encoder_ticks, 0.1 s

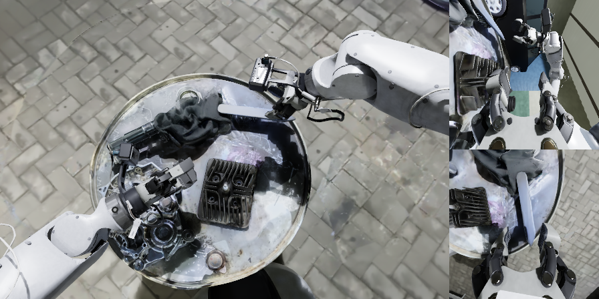R joints 39 -49 -51 -80 19 -28 36, 540 -217 113, 26 43 -86, 81 -58 -5, 60. L joints 167 44 -140 -99 -82 -38 -19, 438 20 170, 27 -96 -4, -5 -5 100, 57. Camera 277 -7 765, 28 -9 -96, -32 -95 -1
2491,1490,1472,1138,2259,1726,2462,60,3946,2546,450,921,1118,1615,1833,57

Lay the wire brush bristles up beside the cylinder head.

2459,1459,1480,1178,2235,1698,2437,61,3949,2556,473,913,1088,1573,1849,58
